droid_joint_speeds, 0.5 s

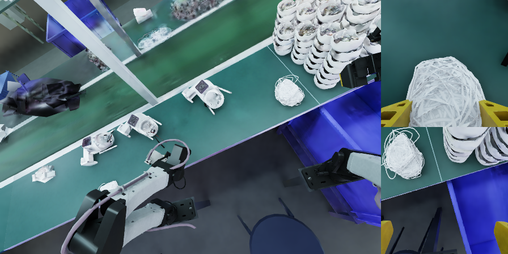R joints -29 65 74 -78 -7 -19, 209 -403 248, 38 -6 -92, -15 -99 0, 93. L joints -34 81 20 -23 -46 -77, 211 312 22, 47 56 -68, 72 -69 -6, 51. Camera 6 6 719, 43 18 -89, -22 -93 -29

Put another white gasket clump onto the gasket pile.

[0.00, 0.00, 0.00, 0.00, 0.00, 0.00, 0.00, -0.41, 0.11, 0.30, -0.20, -0.02, -0.01, 0.88]
